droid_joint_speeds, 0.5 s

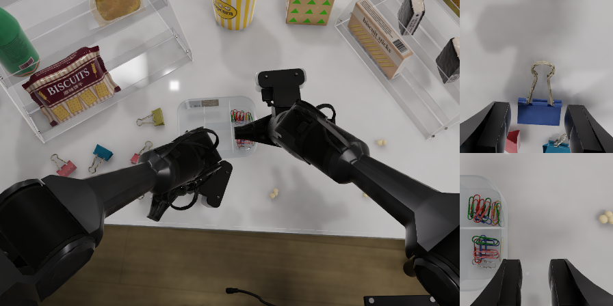R joints 38 105 -71 -22 37 50, 352 -67 82, 42 5 -91, 12 -99 0, 18. L joints -45 115 -68 24 61 47, 270 135 19, 11 34 -94, -95 32 0, 39. Camera 7 6 850, 36 1 -93, 4 -100 0

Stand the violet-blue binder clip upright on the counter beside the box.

[0.00, 0.00, 0.00, 0.00, 0.00, 0.00, 0.80, 0.00, 0.01, -0.01, 0.00, 0.01, 0.00, 0.68]
